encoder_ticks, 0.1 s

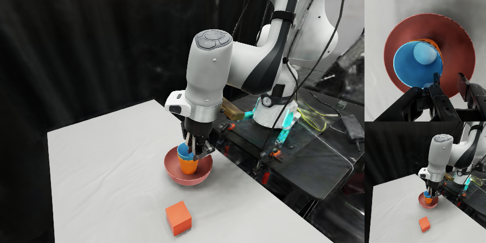R joints 8 7 0 -143 -19 148 26, 460 45 130, 1 -15 -99, 1 99 -15, 30. Camera 698 369 528, -43 -70 -56, -84 54 -3
2134,2124,2052,421,1831,3734,2342,30

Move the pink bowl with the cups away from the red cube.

2163,2117,2072,438,1823,3691,2387,31
